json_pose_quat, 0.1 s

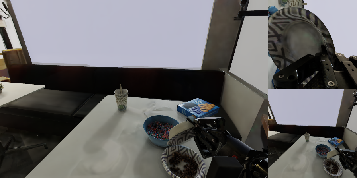R 365 165 214, 80 -59 1, -2 -2 100, 10. Camera 320 531 466, 53 -75 -39, -82 -57 -2
{"arm": {"position": [0.365, 0.165, 0.214], "rotation": [0.630, 0.633, 0.309, 0.328], "gripper": 0.010}}

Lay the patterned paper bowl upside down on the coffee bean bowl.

{"arm": {"position": [0.363, 0.165, 0.207], "rotation": [0.637, 0.638, 0.309, 0.304]}}
